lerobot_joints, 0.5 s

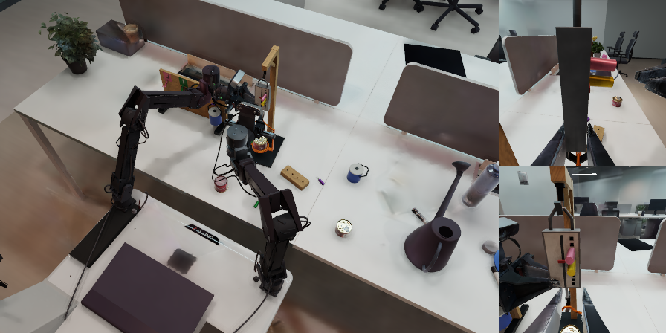R joints 52 85 58 30 44 -2, 380 -40 319, 99 12 0, 12 -99 0, 20. L joints -16 114 86 26 66 3, 455 8 281, 12 -99 -1, -99 -12 2, 18. Camera -399 -448 1189, 53 30 -80, 49 -87 0
{"right_j1.pos": 51.8, "right_j2.pos": 85.0, "right_j3.pos": 57.7, "right_j4.pos": 30.1, "right_j5.pos": 44.3, "right_j6.pos": -2.3, "right_grip.pos": 22, "left_j1.pos": -15.9, "left_j2.pos": 114.1, "left_j3.pos": 86.1, "left_j4.pos": 26.3, "left_j5.pos": 66.4, "left_j6.pos": 2.8, "left_grip.pos": 21}

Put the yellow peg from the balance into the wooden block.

{"right_j1.pos": 50.8, "right_j2.pos": 86.8, "right_j3.pos": 58.1, "right_j4.pos": 32.6, "right_j5.pos": 42.8, "right_j6.pos": -2.7, "right_grip.pos": 23, "left_j1.pos": -15.9, "left_j2.pos": 114.1, "left_j3.pos": 86.1, "left_j4.pos": 26.3, "left_j5.pos": 66.4, "left_j6.pos": 2.8, "left_grip.pos": 0}
